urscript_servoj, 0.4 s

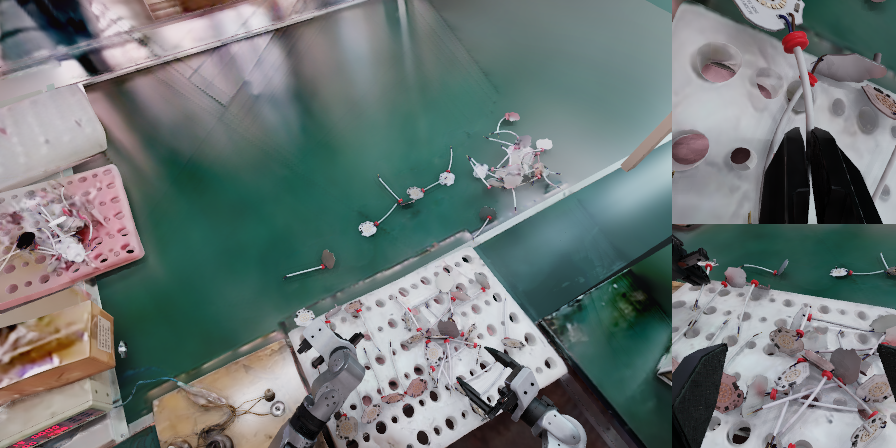R joints 22 -20 -69 -37 31 42 73, 168 -279 178, 89 36 -26, 38 -93 0, 82. L joints -53 2 -39 7 -90 10 87, 342 -43 82, 62 -6 -78, 36 -87 35, 3. Camera 106 31 953, 51 -17 -84, -33 -95 0
servoj([0.3821, -0.3534, -1.2029, -0.6489, 0.5387, 0.7341, 1.2692]) # right
rq_move(0) # right
servoj([-0.9325, 0.0294, -0.6774, 0.1147, -1.5747, 0.1689, 1.5134]) # left
rq_move(246) # left

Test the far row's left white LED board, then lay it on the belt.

servoj([-0.8234, 0.3512, -0.6808, -0.2081, -1.7561, 0.4602, 1.3839]) # left
rq_move(255) # left
